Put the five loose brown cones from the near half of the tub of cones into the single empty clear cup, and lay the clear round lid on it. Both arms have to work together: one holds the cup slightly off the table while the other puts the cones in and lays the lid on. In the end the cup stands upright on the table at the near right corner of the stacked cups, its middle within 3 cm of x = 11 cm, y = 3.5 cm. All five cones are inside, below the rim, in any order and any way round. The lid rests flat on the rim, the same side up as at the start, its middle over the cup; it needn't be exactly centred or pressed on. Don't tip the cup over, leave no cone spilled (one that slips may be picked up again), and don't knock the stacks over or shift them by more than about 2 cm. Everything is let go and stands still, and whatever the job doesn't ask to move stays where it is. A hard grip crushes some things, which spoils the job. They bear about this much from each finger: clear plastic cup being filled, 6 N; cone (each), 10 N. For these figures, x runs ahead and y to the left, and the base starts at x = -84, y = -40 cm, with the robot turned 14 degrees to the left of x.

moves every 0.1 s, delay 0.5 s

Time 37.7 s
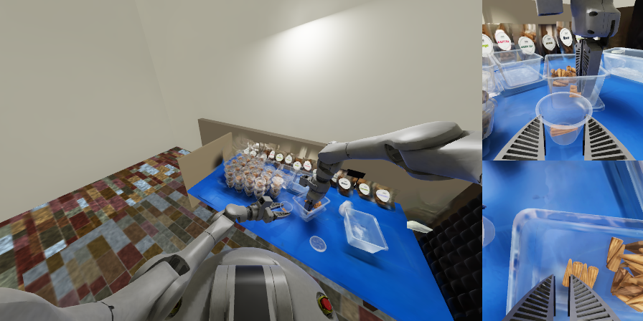C533 R595670373496600499583503555018e604543308 L563663375588533534535501406054e445599282 E500533

R498502497e498504501
R498502497
R500503495
R502503495
R502493495
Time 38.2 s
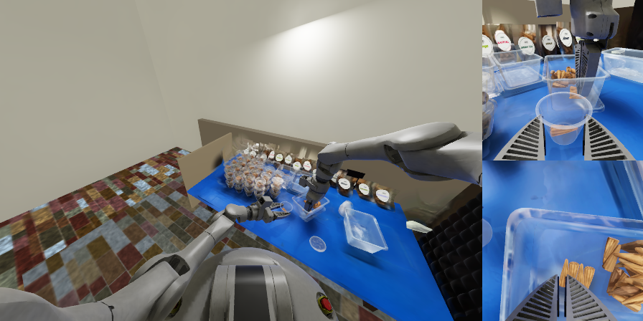C533 R596671374497600500583502555008e604543308 L563663376588533534535501406054e445599282 E500533

R502482495
R503467498499500499500
R505457501500501498500
R502455502501501497500
R501457502502500497500
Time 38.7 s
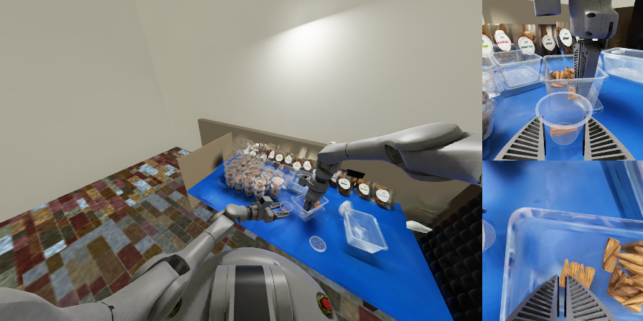C533 R594671374496600500583503556008e605542308 L563663376588533534535501406054e445599282 E500533

R488468501501503498500
R476479500501507499500
R470490497500508499500
R469495496499507499500
R470498495499507499500
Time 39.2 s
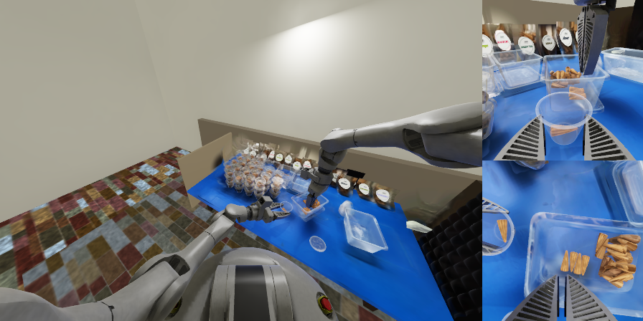C533 R594655373498600499583502556008e607534307 L563664376588533534535501406054e445599282 E500533

R469499495499507499500
R472499496499506499500
R475499497499505499500e488492508
R486499499500503499500e492489505
R491501505502502499500
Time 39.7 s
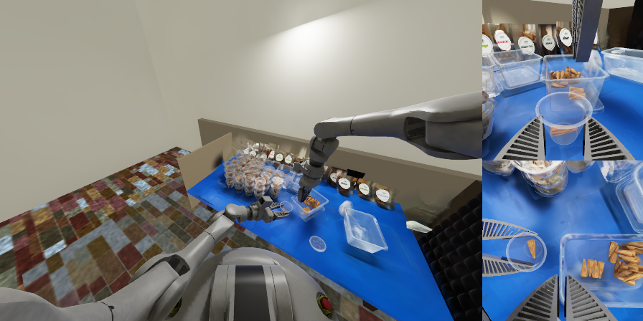C533 R578646373498600501590501544008e604530309 L563664376588533534535501406054e445599282 E500533

R490505503501502499500
R492508500
R497510499
R501511499
R502510499
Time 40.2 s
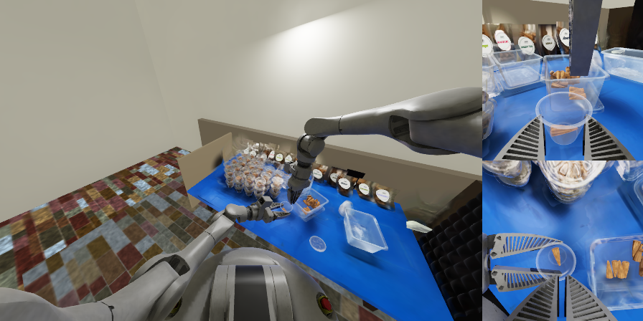C533 R567646371499600500593501536008e600529312 L563664376588533534535501406054e445599282 E500533

R503508500e498498501
R503508500e498497501
R501504503
R500504503
R502504501
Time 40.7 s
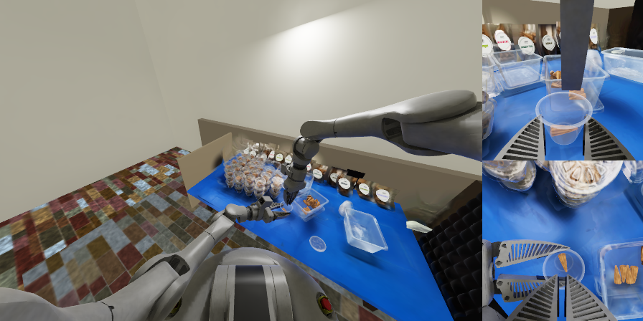C533 R563650372499600500594501535008e598530313 L563664376588533534535501406054e445599282 E500533

R503504500
R503502499
R503502499
R503501500
R502501500
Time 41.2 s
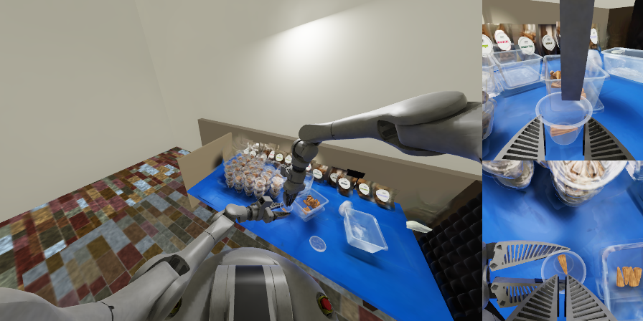C533 R563653372499600500594501535008e597531314 L563664376588533534535501406054e445599282 E500533

R502501499
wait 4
R506495501500500500510
R511489502500498500510
R523490503500495500506
R532494503500494500500
R527497502500495501500
R528498502500495501500
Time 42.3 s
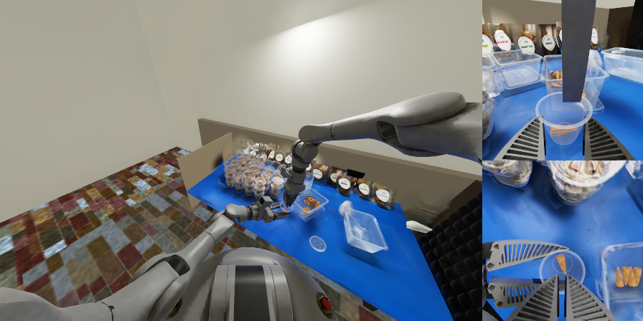C533 R564653372499600500594500535010e598531313 L563664376588533534535501406054e445599282 E500533

R532499503499493500500
R532499504500494500500
R531500506501494501500
R534501507500492501500
R521500505500495501500
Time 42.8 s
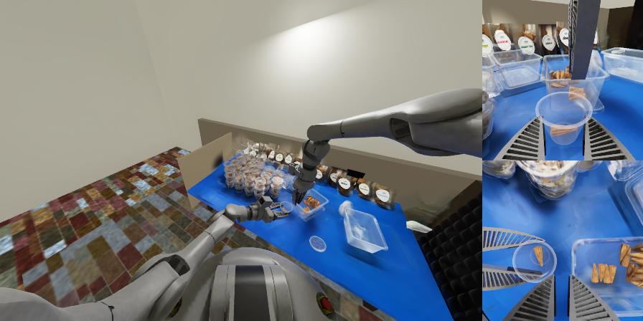C533 R577651373500600501590500543017e602529311 L563664376588533534535501406054e445599282 E500533

R510509505
R507519504501499501500
R505526499
R499525497
R497521498
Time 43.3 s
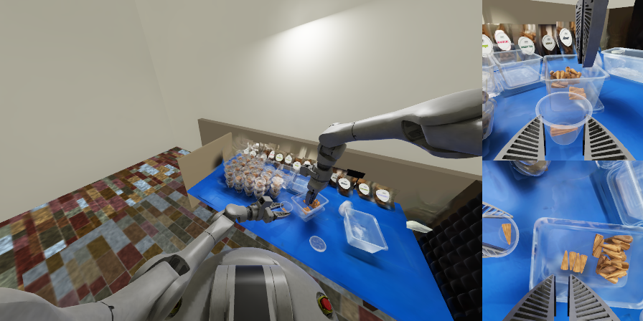C533 R594652374500600500584500555017e606529308 L563664376588533534535501406054e445599282 E500533

R495516499
R494512500
R494510500
R494508500
R494507500
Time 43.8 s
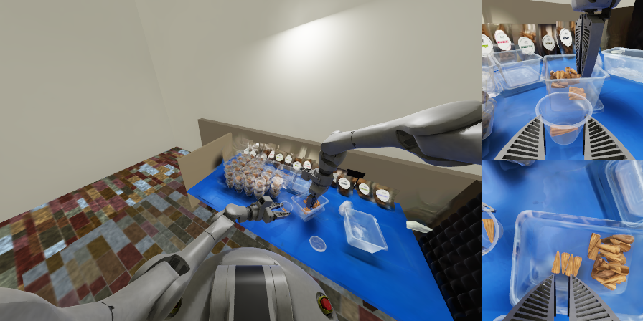C533 R597661374500600500583500556017e606534308 L563664376588533534535501406054e445599282 E500533

R495507500
R495506500
R495506500
R495505500
R496503501
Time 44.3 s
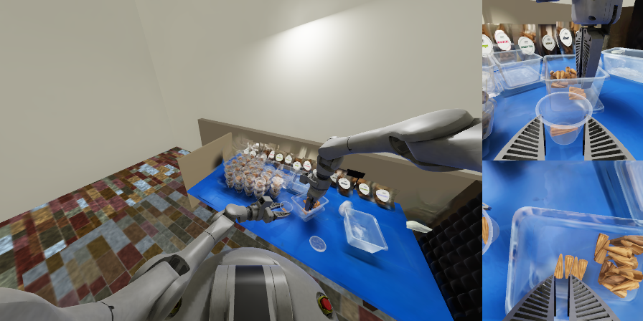C533 R596665374500600500583500556017e605537308 L563664376588533534535501406054e445599282 E500533

R496501501
R497500501
R497500501
R497500502
R497500501
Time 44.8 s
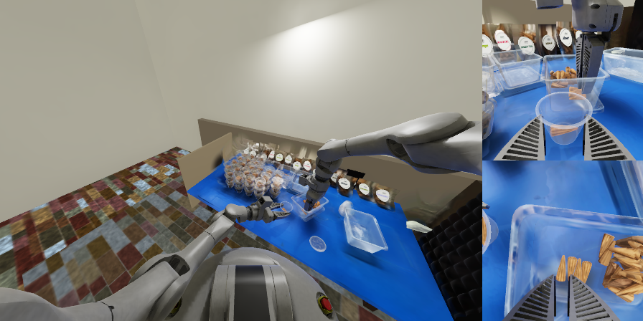C533 R595668373500600500583500556017e605538309 L563664376588533534535501406054e445599282 E500533

hold
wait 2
R498504500
R497506499
R497507498
R498507499
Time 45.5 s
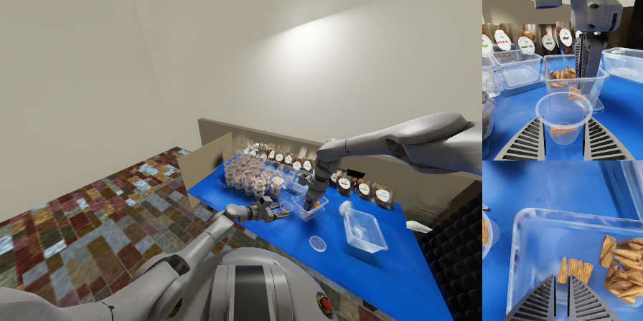C533 R595668374499600501583500556017e604538309 L563664376588533534535501406054e445599282 E500533

R498507499
R498506499
R499506499
R499506499
R499504500500500500493
R500501500500500500493
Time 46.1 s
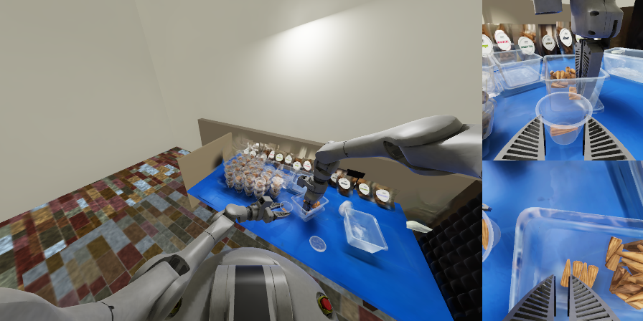C533 R593671373499600500583500556017e604540309 L563664376588533534535501406054e445599282 E500533

hold
hold
hold
hold
hold
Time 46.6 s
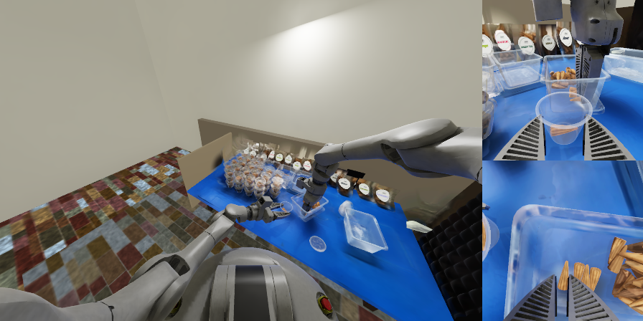C533 R593672373499600500583500556013e604541309 L563664376588533534535501406054e445599282 E500533

hold
R500489500
R500478500
R501461501
R503450501
R498452502
R493459501500502499500e504483498
R481474499500505499500e497494502
R473488496499508500500
